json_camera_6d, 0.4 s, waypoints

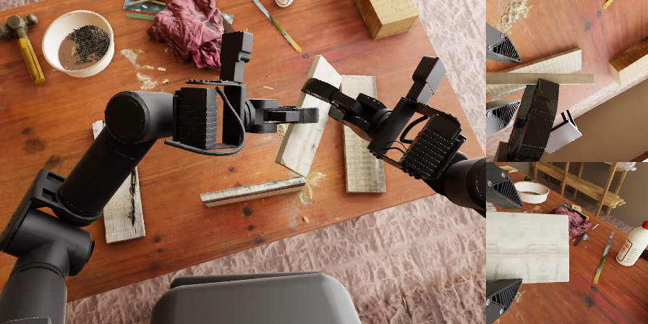R 145 -125 743, -53 -42 73, 64 37 68, 87. L 114 -91 714, 73 -10 67, 68 15 -72, 49. Camera 868, -2 -27 -96
{"right": {"position": [0.145, -0.125, 0.743], "rotation": [0.557, -0.827, -0.071, 0.635, 0.370, 0.678], "gripper": 0.087}, "left": {"position": [0.114, -0.091, 0.714], "rotation": [0.028, -0.983, -0.181, 0.679, 0.152, -0.718], "gripper": 0.049}}

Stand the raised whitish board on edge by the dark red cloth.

{"right": {"position": [0.144, -0.127, 0.740], "rotation": [0.558, -0.827, -0.076, 0.635, 0.366, 0.681], "gripper": 0.067}, "left": {"position": [0.115, -0.090, 0.714], "rotation": [0.032, -0.983, -0.183, 0.679, 0.155, -0.717], "gripper": 0.048}}
